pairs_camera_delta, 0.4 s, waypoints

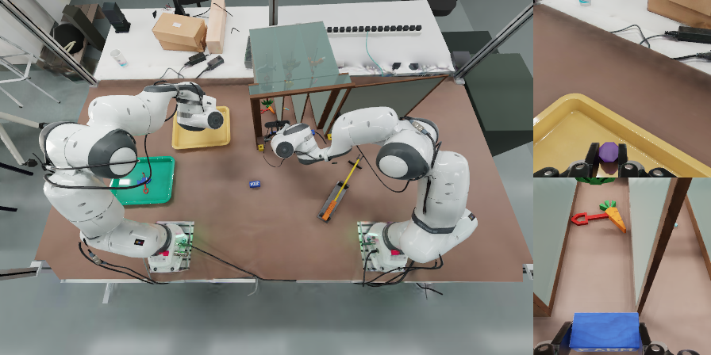R 51 -236 1126, -7 -36 93, 99 -13 2, 56. L -371 -355 1092, -49 -36 80, 76 -62 18, 17. Camera 1051, -2 -32 -95

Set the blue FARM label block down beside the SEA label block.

R: position x=+161 y=+34 z=-20 rotation rx=+0.1 ry=+0.0 rz=-0.1 grip=-41 | L: grip=-17
